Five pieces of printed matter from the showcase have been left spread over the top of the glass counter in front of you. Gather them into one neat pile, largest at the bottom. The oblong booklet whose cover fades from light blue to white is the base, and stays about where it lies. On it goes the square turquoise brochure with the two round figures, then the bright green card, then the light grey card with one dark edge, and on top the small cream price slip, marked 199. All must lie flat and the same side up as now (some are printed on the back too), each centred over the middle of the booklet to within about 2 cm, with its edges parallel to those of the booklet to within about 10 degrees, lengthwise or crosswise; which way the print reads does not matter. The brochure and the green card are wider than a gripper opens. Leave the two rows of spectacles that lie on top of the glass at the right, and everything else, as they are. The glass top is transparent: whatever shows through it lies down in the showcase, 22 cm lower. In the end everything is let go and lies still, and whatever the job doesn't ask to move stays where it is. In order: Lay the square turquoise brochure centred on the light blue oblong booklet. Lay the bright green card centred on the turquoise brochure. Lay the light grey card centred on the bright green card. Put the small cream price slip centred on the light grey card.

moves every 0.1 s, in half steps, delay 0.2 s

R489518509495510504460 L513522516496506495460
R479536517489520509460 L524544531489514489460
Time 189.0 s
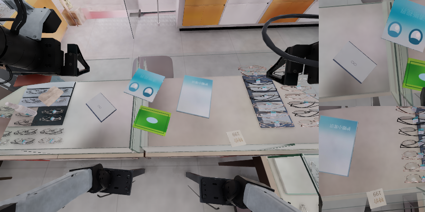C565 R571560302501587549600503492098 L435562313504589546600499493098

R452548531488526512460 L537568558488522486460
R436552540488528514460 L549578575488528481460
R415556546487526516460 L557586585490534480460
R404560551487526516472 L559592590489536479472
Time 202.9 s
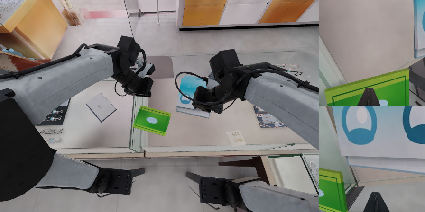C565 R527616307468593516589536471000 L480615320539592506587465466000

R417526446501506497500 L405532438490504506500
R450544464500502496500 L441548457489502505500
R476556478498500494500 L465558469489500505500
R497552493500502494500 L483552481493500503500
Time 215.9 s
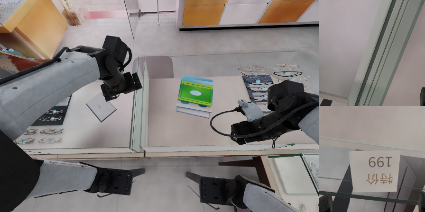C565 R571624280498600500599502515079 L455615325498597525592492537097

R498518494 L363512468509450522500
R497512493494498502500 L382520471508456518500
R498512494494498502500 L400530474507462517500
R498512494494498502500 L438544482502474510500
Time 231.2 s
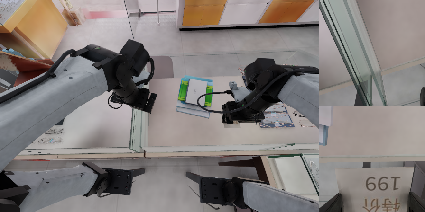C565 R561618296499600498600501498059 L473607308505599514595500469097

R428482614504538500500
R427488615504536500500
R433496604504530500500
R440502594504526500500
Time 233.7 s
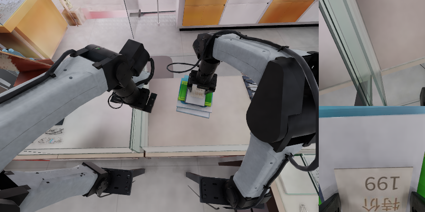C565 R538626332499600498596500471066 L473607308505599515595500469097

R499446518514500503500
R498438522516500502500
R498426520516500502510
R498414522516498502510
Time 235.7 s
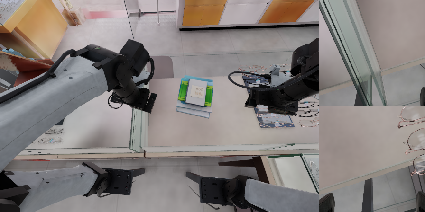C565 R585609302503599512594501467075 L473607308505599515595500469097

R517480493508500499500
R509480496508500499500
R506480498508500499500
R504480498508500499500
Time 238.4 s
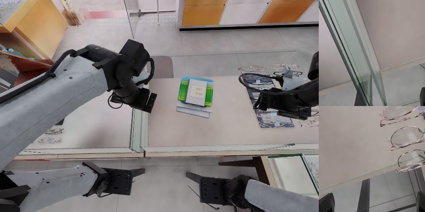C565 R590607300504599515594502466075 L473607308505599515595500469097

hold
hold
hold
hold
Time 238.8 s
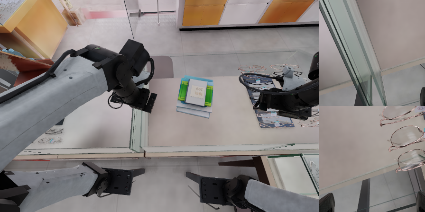C565 R590607299504599515594502466075 L473607308505599515595500469097

hold
hold
hold
hold
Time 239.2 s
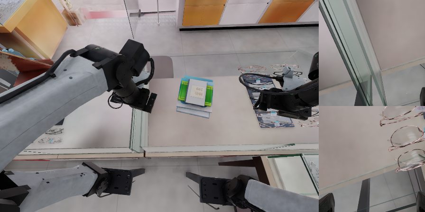C565 R590607299504599515594502466075 L473607308505599515595500469097

done
